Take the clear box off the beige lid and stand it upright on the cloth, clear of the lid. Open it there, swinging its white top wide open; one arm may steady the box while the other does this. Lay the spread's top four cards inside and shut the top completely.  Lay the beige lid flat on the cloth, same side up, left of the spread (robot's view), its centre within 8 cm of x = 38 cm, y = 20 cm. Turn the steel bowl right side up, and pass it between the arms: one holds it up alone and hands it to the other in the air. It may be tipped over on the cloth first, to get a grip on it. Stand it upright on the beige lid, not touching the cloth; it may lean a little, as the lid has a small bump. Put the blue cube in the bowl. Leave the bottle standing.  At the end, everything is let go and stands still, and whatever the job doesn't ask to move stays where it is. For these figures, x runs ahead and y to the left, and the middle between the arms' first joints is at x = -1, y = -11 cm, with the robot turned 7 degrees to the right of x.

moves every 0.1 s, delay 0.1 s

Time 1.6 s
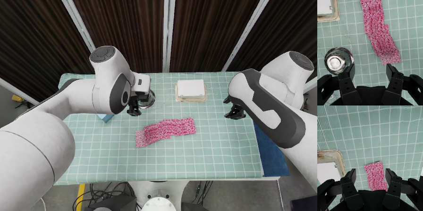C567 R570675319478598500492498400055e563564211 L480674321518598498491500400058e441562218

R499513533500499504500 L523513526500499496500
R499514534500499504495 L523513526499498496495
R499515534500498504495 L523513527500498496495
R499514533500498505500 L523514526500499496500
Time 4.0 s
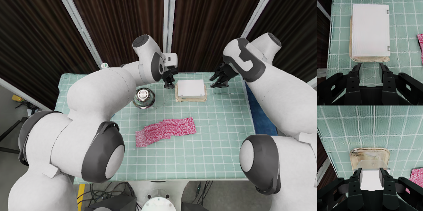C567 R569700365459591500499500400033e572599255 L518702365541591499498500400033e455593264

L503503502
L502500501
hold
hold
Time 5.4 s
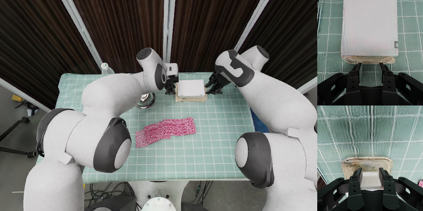C567 R565715363458591500499499400033e571604258 L520718364541591500499500400033e457601269

R492500501 L510500500
R493501500 L508502500
R493501500 L506501501
R493500501 L507500501
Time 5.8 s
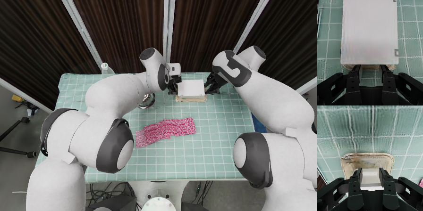C567 R562715363458591500499500400033e570604258 L523718364542591500499500400033e459602269

R493499501 L507501500
R493500500 L507501500
R493500500 L507500500
R493500500 L507500500
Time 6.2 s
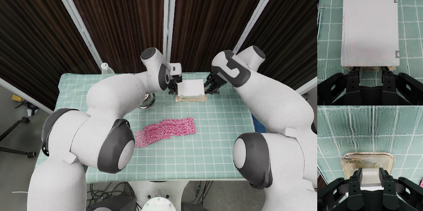C567 R562715364459591500499500400033e570603257 L524718364541591500499500400033e459602269

R493500500 L507500500
R493500500 L507500500
R493500500 L507500500
R493500500 L507500500
R493500500 L506500499
R494489498 L508490498
R495478496 L509479496
R502476485500500501500 L515474485499501500500
R507482475499500502500 L520479475
R512497468499500503500 L525493468
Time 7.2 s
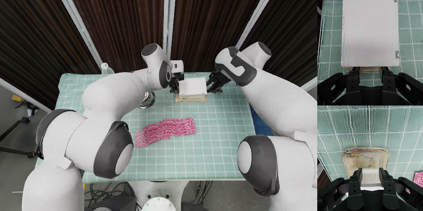C567 R565708360459591501498500400033e570598254 L526711361541591499498499400033e459598266

R512502469 L525498469501500501500
R504503479 L517499479
R504501480501500502500 L517498479
R506501476 L519498475
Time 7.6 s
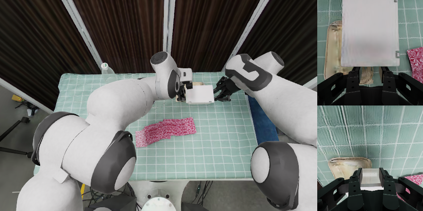C567 R571708349457590500498499400033e573591248 L533710350539592498497499400033e462593261

R507502477 L520499477500500500500
R508501477500500502500 L521498477
R506501477 L519498477500500501500
R504502479 L518499478
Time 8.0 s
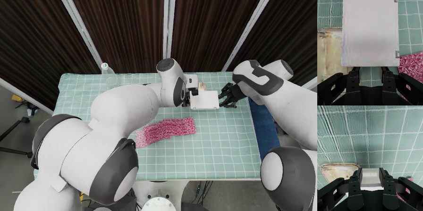C567 R577708341456590501497500400033e575587245 L538710343538592498497499400033e464590258

R508501478501500502500 L521498477
R507501476 L520498476501500500500
R505502478 L518498477
R507501477500500502500 L521498476501500500500
